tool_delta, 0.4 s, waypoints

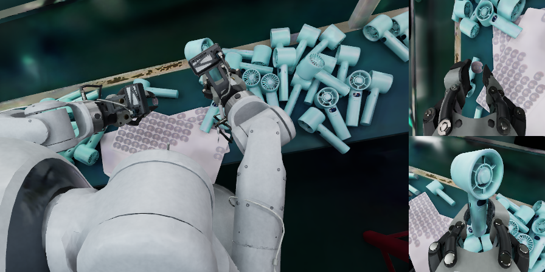R -95 612 306, -47 41 78, 86 1 51, 30. L -262 644 244, 60 67 43, 17 42 -89, 18. Camera 800, -18 96 22, 98 18 0

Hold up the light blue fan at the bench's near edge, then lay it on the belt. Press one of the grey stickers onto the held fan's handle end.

R536505543510508523480 L509465496514513488498
